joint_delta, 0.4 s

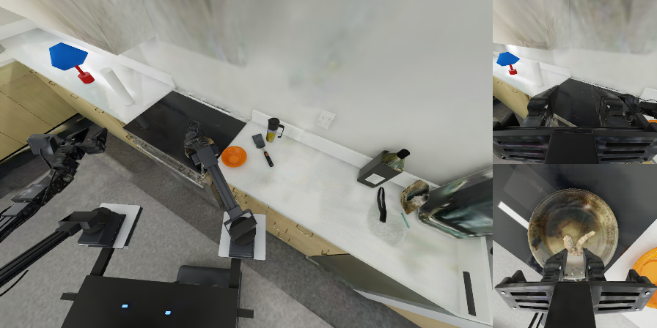R joints 35 59 -32 -13 44 29, 516 36 61, 33 7 -94, 21 -98 0, 31. L joints 2 -54 67 2 -15 -1, 303 313 453, 100 5 -2, 5 -100 1, 66. Camera -101 -314 938, 51 3 -86, 7 -100 0

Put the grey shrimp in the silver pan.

R503565432498503502498
